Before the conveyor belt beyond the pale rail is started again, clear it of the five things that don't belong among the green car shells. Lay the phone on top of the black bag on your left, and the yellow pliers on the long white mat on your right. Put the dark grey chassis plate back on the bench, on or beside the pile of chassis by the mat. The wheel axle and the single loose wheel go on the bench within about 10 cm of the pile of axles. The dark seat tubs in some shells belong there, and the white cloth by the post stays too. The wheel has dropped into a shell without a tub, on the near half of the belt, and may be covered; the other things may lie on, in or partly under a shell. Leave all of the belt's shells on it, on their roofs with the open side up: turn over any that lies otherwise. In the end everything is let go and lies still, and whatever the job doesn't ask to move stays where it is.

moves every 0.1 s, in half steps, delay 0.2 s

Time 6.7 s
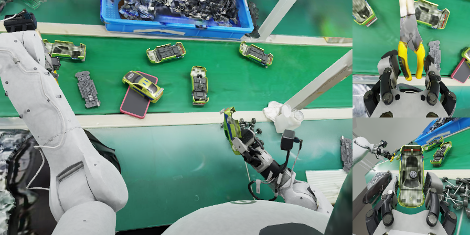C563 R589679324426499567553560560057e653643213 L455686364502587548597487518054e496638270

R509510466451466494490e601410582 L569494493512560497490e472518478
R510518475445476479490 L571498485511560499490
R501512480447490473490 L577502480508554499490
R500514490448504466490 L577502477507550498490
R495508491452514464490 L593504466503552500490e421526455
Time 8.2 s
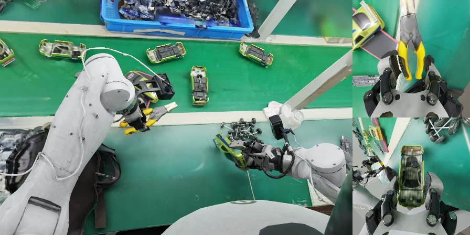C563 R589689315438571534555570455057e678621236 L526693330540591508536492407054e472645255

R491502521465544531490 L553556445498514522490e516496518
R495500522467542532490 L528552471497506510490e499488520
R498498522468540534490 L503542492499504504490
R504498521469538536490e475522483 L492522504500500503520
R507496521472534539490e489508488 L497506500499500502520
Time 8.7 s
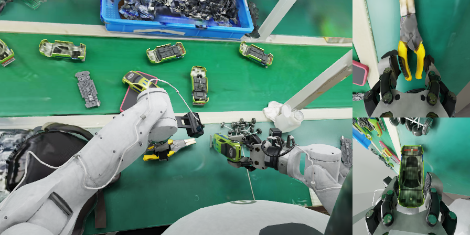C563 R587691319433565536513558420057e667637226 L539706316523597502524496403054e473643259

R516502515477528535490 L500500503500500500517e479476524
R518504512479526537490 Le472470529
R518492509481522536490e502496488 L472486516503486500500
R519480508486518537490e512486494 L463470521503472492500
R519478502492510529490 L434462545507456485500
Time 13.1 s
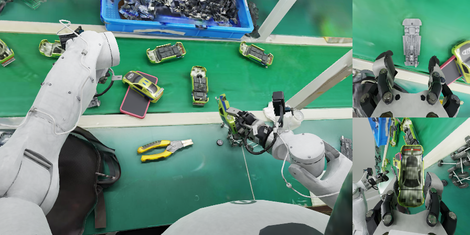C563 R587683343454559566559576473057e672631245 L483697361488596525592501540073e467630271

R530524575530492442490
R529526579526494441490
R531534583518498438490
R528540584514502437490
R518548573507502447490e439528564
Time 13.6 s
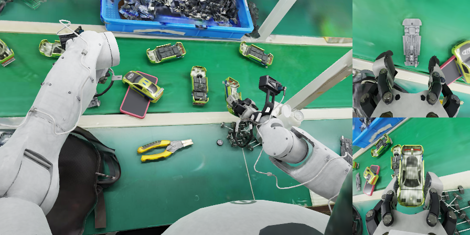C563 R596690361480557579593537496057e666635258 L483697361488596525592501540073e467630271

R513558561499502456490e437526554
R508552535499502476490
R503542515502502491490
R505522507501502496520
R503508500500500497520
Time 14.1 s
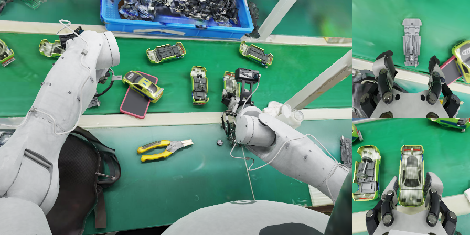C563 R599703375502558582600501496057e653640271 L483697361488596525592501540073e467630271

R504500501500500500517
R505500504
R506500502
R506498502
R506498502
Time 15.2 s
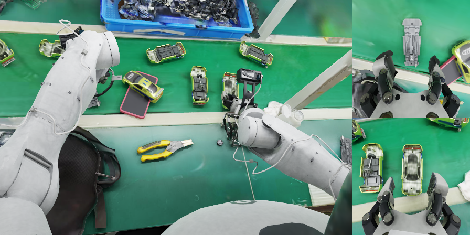C563 R599697370502561579600500497076e655637272 L483697361488596525592501540073e467630271

R432486538453492501488
R411484539447498496488
R405464529453498496472
R425452520457500494478e396452586
R450458514469500494481e420460556
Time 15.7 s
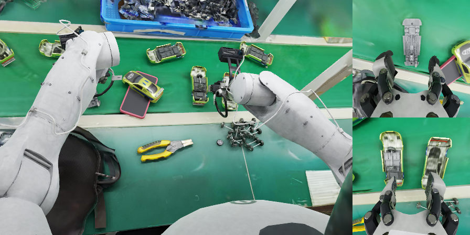C563 R582695371496589546600502505061e645631289 L483697361488596525592501540073e467630271

R462466513480498497492
R485484509490498497500
R497492508
R505500504
R503500502
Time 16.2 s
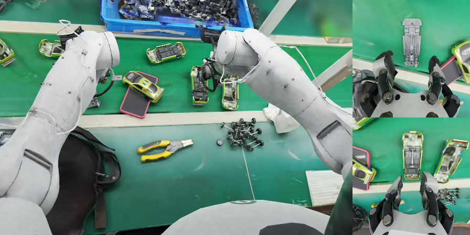C563 R572688373499597526600499507039e628622301 L483697361488596525592501540073e467630271

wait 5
R501524506500502500500
R498548509
R498554503
R499546502
R499540504
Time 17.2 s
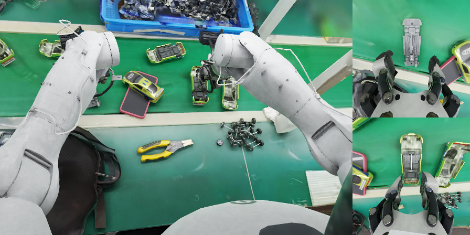C563 R572694375500597526600499506039e626624301 L483697361488596525592501540073e467630271

R499540502
R498524499499502502460
R498508499499502502460
R499500502500502500474
R498500499500500500482
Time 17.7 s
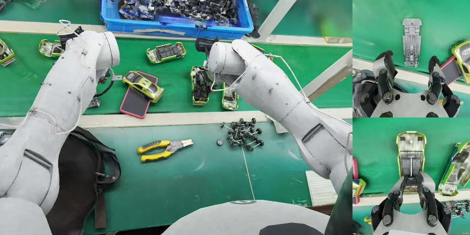C563 R572702375500597525600499505022e622627300 L483697361488596525592501540073e467630271

R499500502502500501482
R500500500502500501482
R502470494
R502440491
R501430496
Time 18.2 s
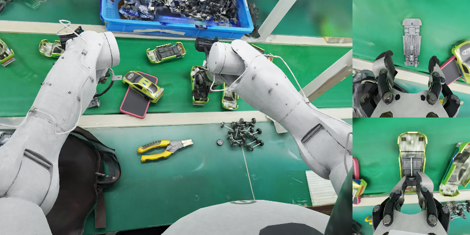C563 R571702375499597525600499505018e623627300 L483697361488596525592501540073e467630271

R502438497
R504466498
R503488502
hold
hold
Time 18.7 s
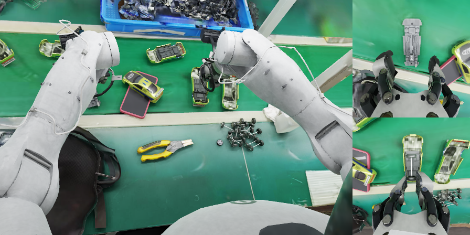C563 R571689374499597526600500505018e629623301 L483697361488596525592501540073e467630271

R517504478500496500490
R533506455500490500490
R554508423503484502490
R564506403508478506490
R569508391511478506490
R565508386513482506490
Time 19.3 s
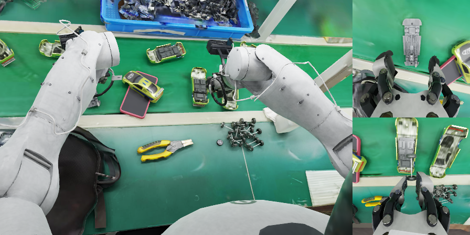C563 R579689363495596528599501514018e642624294 L483697361488596525592501540073e467630271

R563508382513482506490
R564510380513480506490
R564512380513478503490
R567514380512476502490e582418394
R563528392510472500490e561410413
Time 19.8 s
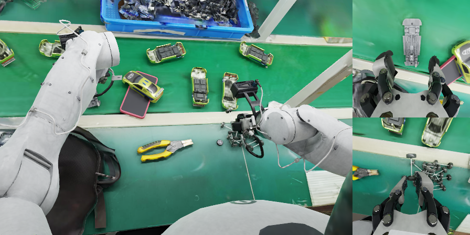C563 R595691336484590540595503532018e670620270 L483697361488596525592501540073e467630271

R561544400507470498490
R543564432501478496490
R527578463497486495490
R510564487
R502546494
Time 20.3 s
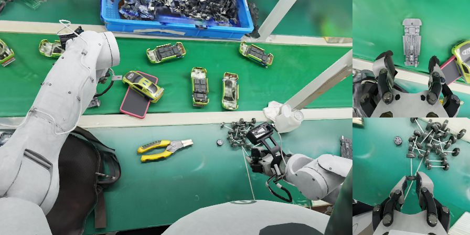C563 R607700315474587542585499553018e682603253 L483697361488596525592501540073e467630271

R498522499500500500516
R498508499499500502516
R500502500502500501513
hold
hold
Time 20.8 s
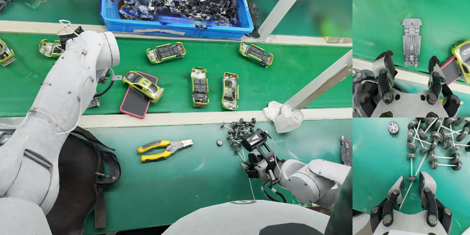C563 R608708314474587541584499554031e681608254 L483697361488596525592501540073e467630271

hold
hold
R501474496
R503446492
R484444498498482499500
R465454503498464499500
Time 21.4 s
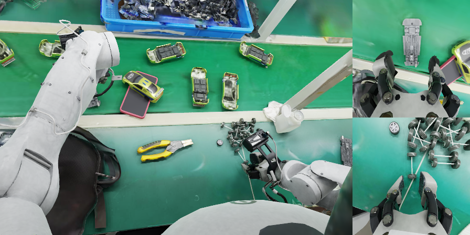C563 R608705312474587541584499554033e682607254 L483697361488596525592501540073e467630271

R436464510501450498500
R418474514502442497500
R395480519501438498516
R389482521500438497516
R378482528501438498528
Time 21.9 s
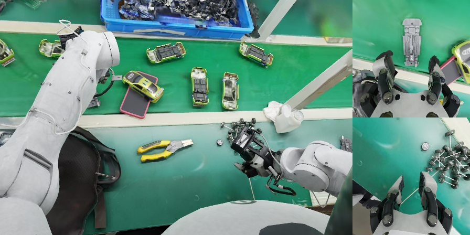C563 R594697311463589525555499584036e679610257 L483697361488596525592501540073e467630271

R374486530503438500521e406600574
R375492529503438500529e394586576
R376494527503440500520
R395496524503444500512
R408498519502448501500
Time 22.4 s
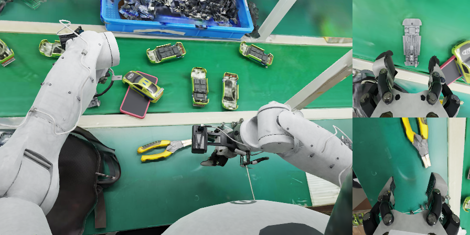C563 R564695315458591501499499600077e659632274 L483697361488596525592501540073e467630271

R429500515501462498500
R443498511501476498500
R468498505500488500500e474484530
R489498504e496484518
R503498505
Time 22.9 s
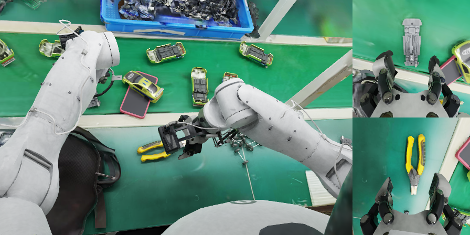C563 R545696317460591486464498593084e640636287 L483697360488596525592501540073e467630271

R503498502
hold
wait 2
R489522501 L498524506
R479544501500502500500 L496546512500502500500
R475552493 L498554509
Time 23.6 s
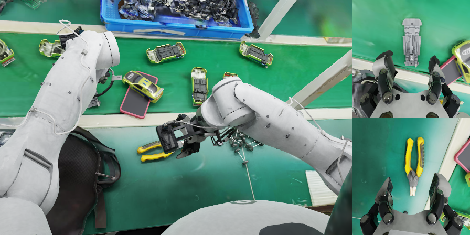C563 R544696318460591487463498593084e638634289 L482698361488596525592501540073e467630271

R476550491497502500500 L499550507498502499500
R483542492e487498507 L501542506
R489536491e493490512 L500532503
R499518502501500498460 L502516504498500499460
R500506503501500498460 L503504502498500499460
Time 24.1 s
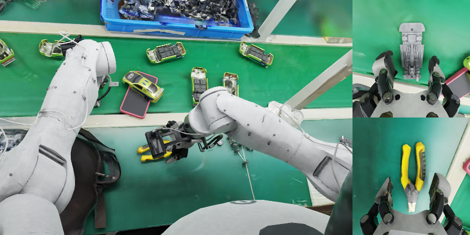C563 R539707317459590486465498594084e634637289 L481710363488596525592501539073e473631273

R497500500502500501460 L504498501500502500460
R497500500502500501460 L503500500500502500460
R497500498500500500460 L503500500500500500460
R497500498500500500460 L502500501500500500460
R500480497 L501472496
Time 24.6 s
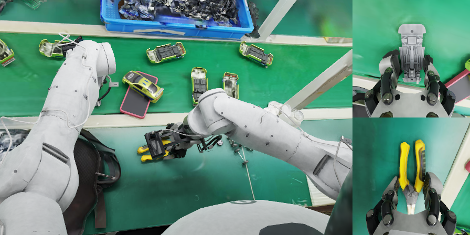C563 R539709317460591487465498594055e634636290 L481711363489596524592501539049e474631273

R502462494 L502442491
R502444497 L502436494
R503434500 L504444495
R499450502e514472518 L502468497
R498472503e508476516 L500488503
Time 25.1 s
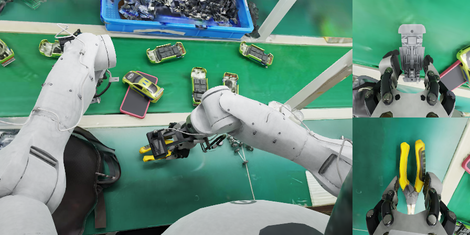C563 R540702315461591486465499594055e636634291 L482701361489597524592501539049e469630272

R502486501
R500484500
R500484500
R499488502
R498492503
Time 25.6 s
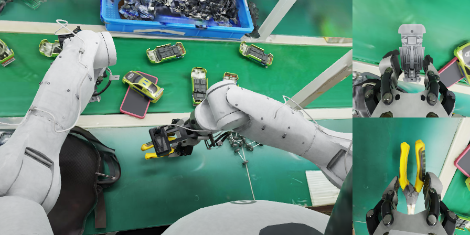C563 R541696315461591487465498593055e638630293 L482699361489596524592501539049e467630271

R498494503e501490506
R496496502e501490506
hold
hold
R499496502
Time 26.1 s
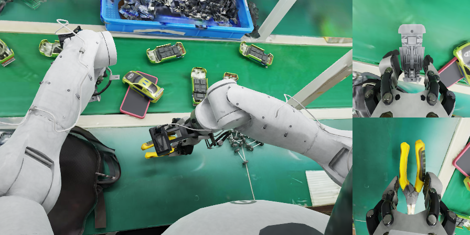C563 R540695316461591487465498594055e639629294 L482698361489596524592501539049e467630271

R499496502
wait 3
R528496497500510500490 L495478509503512502490
R558492495500522497490 L492456519506522505490
R594486491498542493490 L494438526512538504490
R612478487499556492490 L504432527515550504490
R622476487500558490490 L534454496513556503490
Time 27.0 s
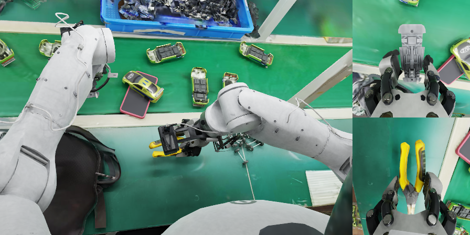C563 R548693315460591492477498597055e646627290 L481693364490595529596502527049e465629271

R618476486497558490490 L565478470510560500490
R620478488496560492490 L587506442504562498490
R621480489497562495490 L594516429501562498490e471506469
R626484490497562495490 L602526420498562499490e476504476
R627486488497562495490 L600530416497562500490
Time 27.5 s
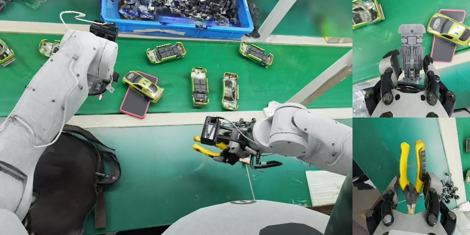C563 R579687314468594511533500594055e669617274 L495685358508592538596502474049e457629265

R630492488498562496490 L600534413496564502490
R632494488498562496490 L597534413495564503490
R634498486498562496490 L591536414495562503490
R632500488500562497490 L590536416493562505490
R633504483500562497490 L582538419494560508490
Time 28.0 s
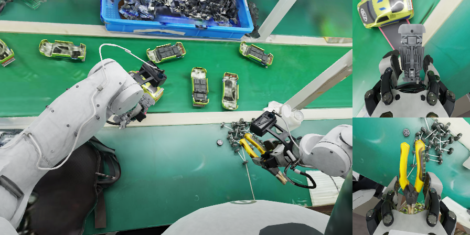C563 R611684312480595524580501560054e683596254 L520693337526593525566502425049e455630263

R629506482500562497490e495410455 L577536426497560508490
R625508481500564497490e490424467 L557538441497550508490
R627512481501562496490 L542542454497542508490
R620514480502562497490 L520540475499524504490
R619512482502564497490 L507538491502508501490e508500506
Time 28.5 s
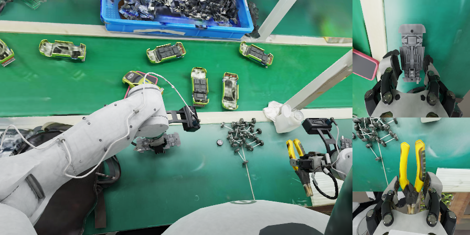C563 R643684309497595532600501507054e684575240 L538703319527596507520501402049e462632266

R610514483504564495490 L498524496500502500516e502496504
R605514484504564495490 L497508498499500502516
R596516482504562495490 L499500502500500500513
R595518483504562495490
R585524483504562495490 L491476505493490492500
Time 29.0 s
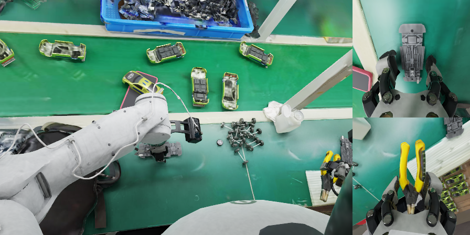C563 R671688305518593531586499450054e683572234 L540709317527596505512501401062e464632267

R578526482502562494490e506524515 L481452511487480484500
R569534483501560496490e507528526 L467440522480470474500
R565540483499560494490 L463440521472464468500
R548554484501550496490 L460448522468460467500
R532564492501538496490 L465454515466460468500
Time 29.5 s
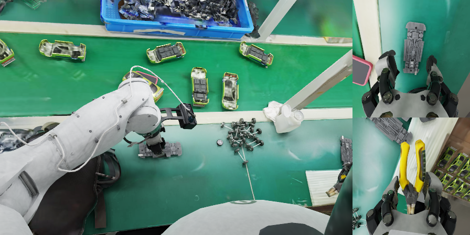C563 R692694299537592516544498410054e684578236 L537699318541591497527485405063e459630265

R517558495498520499490 L468458511464460469508
R506546499 L470458509461460469508
R504524498500502500520 L470462509460462471508
R502510494498500499520 L473462509460464471500e480490489
R504502498498500499517 L475464509458464472505e480490489
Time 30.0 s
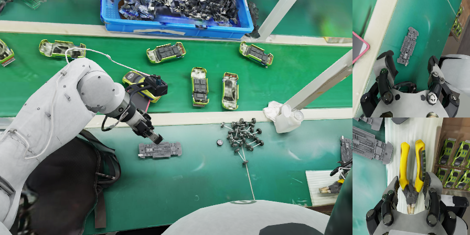C563 R698707298541591508522498403055e685587243 L530686321569572489546445430071e452629261

L473466509457464474500
R497476498500496500500 L475464509457464471505
R493450499500492500500 L477466507457464471500
R456436504501472506500 L477466507457466471505
R415438507500450513500e492434471 L477466507457466471500
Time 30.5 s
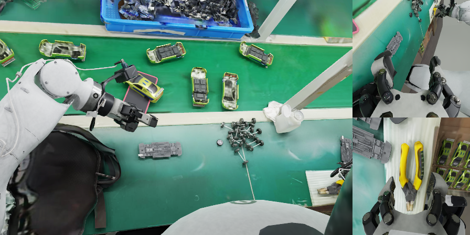C563 R698704297541591507524497403073e685586242 L526674323589545492541413474078e448628257

R391448508497440513500e490438487 L475466509458466469500e479504465
R389458509495436509500 L475466509459466468500e478504460
R382468516495434509500 L477470507462470470500
R383472522495434506500 L478470505467472474500
R382476529496434505500 L479470507475478480500
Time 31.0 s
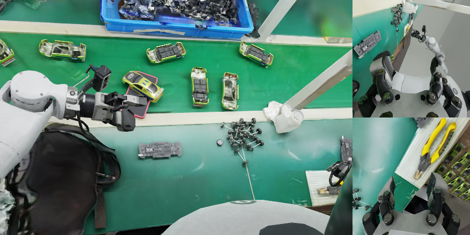C563 R674690301525594523567501426073e684574237 L520663327598517509515403519082e445630249

R379480537498434506500e500506541 L481474505484486485500
R376484540499434504500e503522548 L489486504493494492500
R375488541500432503500 L496498499
R370492548500434503500
R368494554502436504500
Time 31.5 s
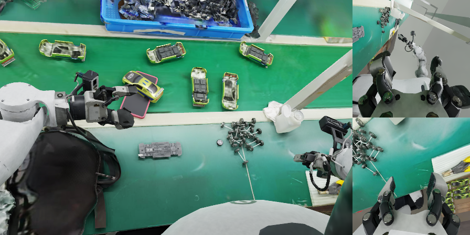C563 R643684311505595531597502478073e683578245 L517657329598505521497407535082e442631243

R368496561502438507505
R368498564503440505505
R368500569505446507505
R367500571504450508500
R369504572505454507500e414606580
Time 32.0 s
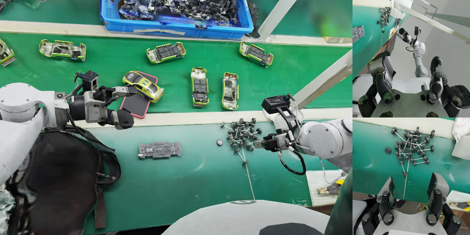C563 R610683325485595529593503537077e680607258 L517657329598505521497407536082e442631243

R369506572505456507500e407582582
R368510569504462508500
R373512570505466507500
R376514570503472505500
R376516570503476505500
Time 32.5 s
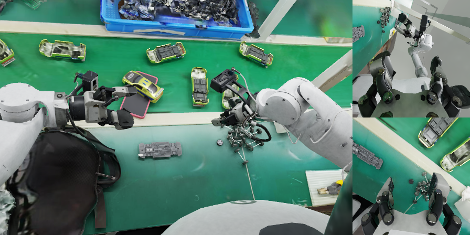C563 R576685343468592524570506571079e658630278 L517657328598505521497407536082e442631243

R374518569505482504500
R375520564503488502500
R381516556503492502500
R389514553 Le493492502
R416510538500498500500 Le493490502
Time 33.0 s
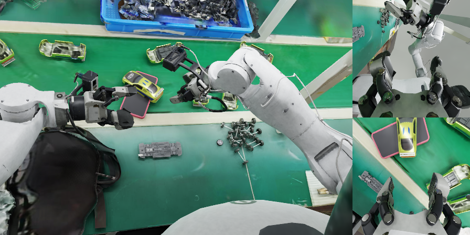C563 R545688360460589521556505582079e630633293 L517657328598505521497407536082e442631243

R439504526
R473504514
R490502503
R501504498
R501504498
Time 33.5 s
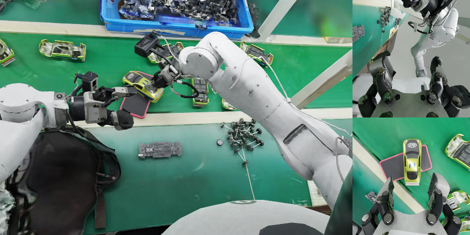C563 R528689367459589521555505583079e611629299 L516657328598505521497407536082e442630243

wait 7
R494522501
R488544506
R488550503
R492544501
R492538501
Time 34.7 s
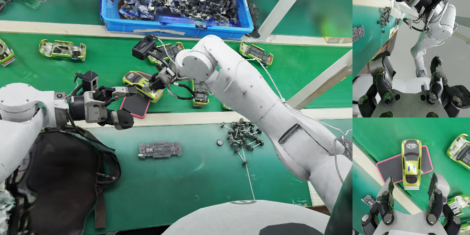C563 R527695368460589521555505583079e608629299 L516657328598505521497407536082e442630243

R492536501
R494534501
R494532501
R497520500500500500460
R498506499500500500460
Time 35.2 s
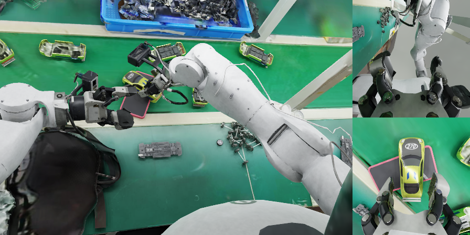C563 R525704369460589521555505583079e602629298 L516657328598505521497407536082e442630243

R500500500500500500460
R500500500500500500460
R500500500500500500460
R500500500500500500460
R501480498
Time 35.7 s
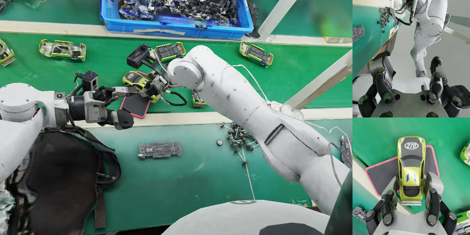C563 R524706369460589521555505583058e601629297 L516657328598505521497407536082e442630243

R504462495
R502444497
R504438495
R501444498
R502454501
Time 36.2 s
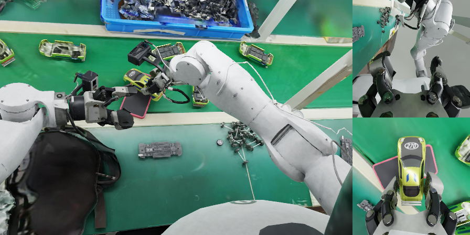C563 R525698367461590521555505584058e604629298 L516657328598505521497407536082e442630243

R502476501
R500490503
R502496504
R502496504
R500496503
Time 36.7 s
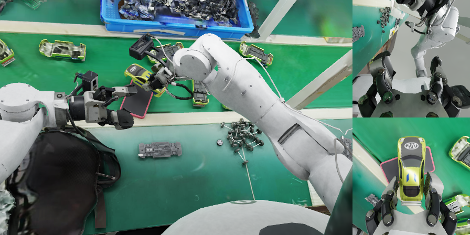C563 R525691367460589521555505584058e609629299 L516657328598505521497407536082e442630243

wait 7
R506482499508490509490
R512464497518482516490
R530462485527472524490
R537466473535464530490
R548476462539464531490
R553480453542464528490
